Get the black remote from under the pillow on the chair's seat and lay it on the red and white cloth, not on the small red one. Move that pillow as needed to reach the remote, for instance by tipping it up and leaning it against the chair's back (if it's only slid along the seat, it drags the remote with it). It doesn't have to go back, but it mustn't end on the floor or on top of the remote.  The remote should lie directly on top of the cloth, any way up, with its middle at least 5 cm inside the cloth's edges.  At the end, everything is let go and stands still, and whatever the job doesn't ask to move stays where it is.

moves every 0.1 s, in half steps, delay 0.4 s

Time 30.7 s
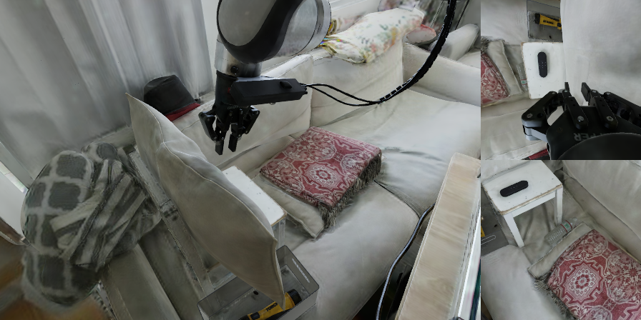C544 R487599359479597486419475446034e592477321

R539576524513498485513
R529560518511500489500
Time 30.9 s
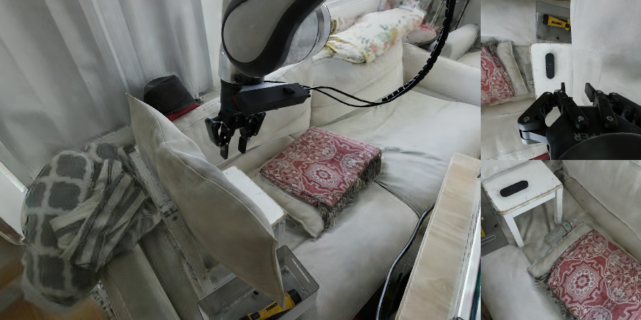C544 R491604360485598488419481445047e590478321

R519566513510500493500
R508570508508500498500
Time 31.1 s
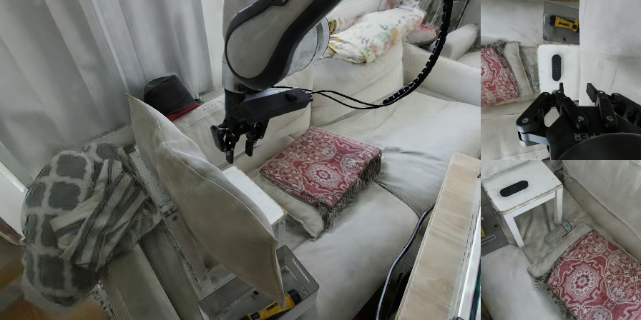C544 R494610362490599491419487443060e588480321

R504576506508500500500
R500566502
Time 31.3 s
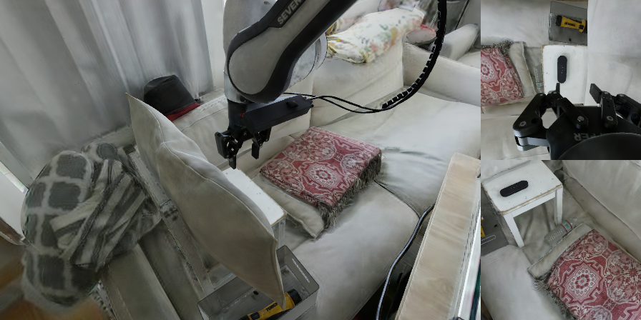C544 R496615363493599492419490443064e586482321

R496560500
R494550500
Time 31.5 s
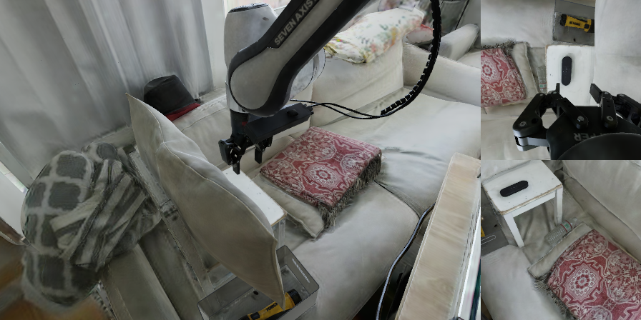C544 R498620364496600494419493442064e583484321

R490542501
R488536503
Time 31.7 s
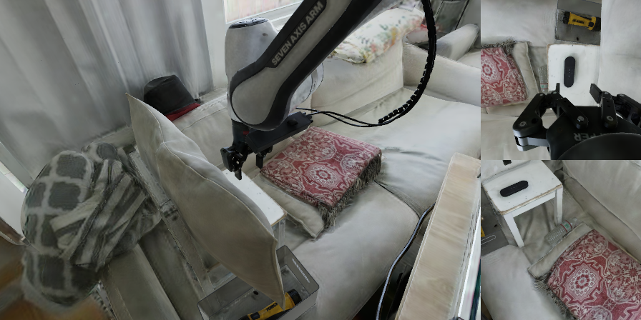C544 R498626364497600496419495442064e580486321

R488528505
R488522505
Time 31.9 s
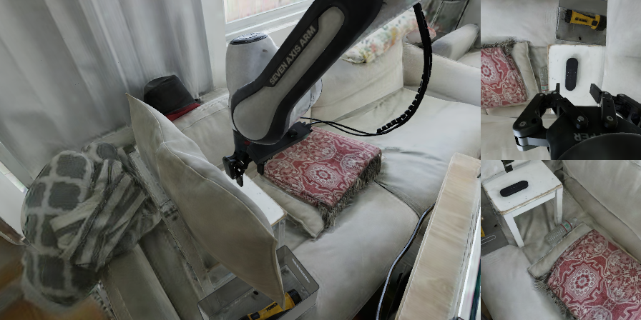C544 R499632364498600497418496442064e577489321

R488518505
R488514505
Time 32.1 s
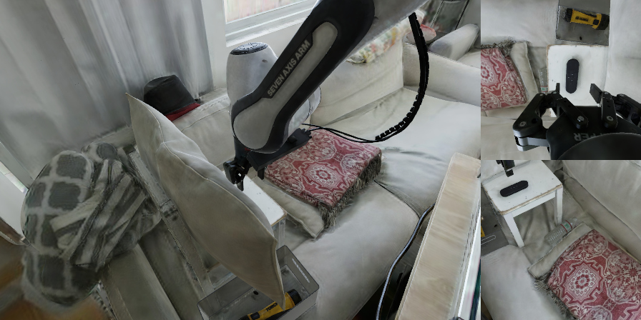C544 R499636363498600497418496443064e575491321

R490514503
R490514503
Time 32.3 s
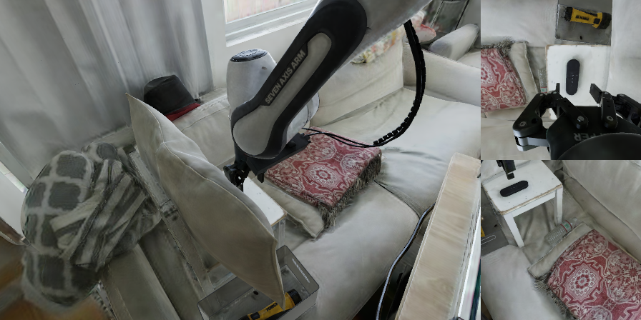C544 R499637363498600497418496443064e574492322

R492510504
R492504504
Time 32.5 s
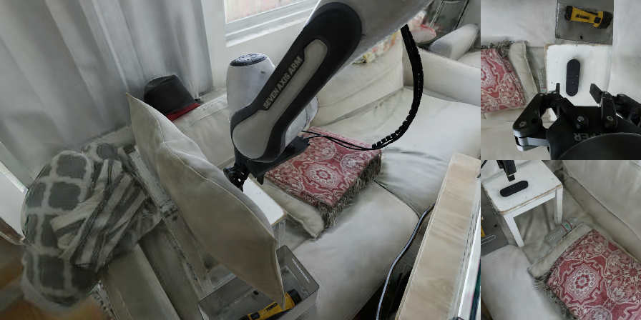C544 R499639363498600497418496443064e573493322

R492498504
R492494504
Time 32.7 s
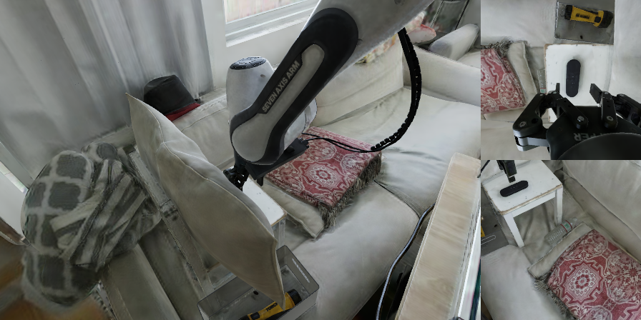C544 R498641363498600497418496443064e572494322

R492492504
R494494504
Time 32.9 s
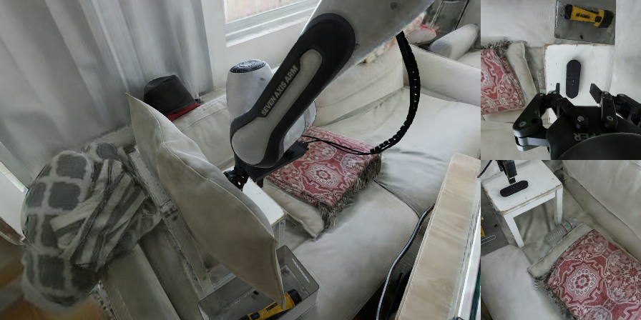C544 R498642363498600497418496444064e572495322

R498494502
R500496500
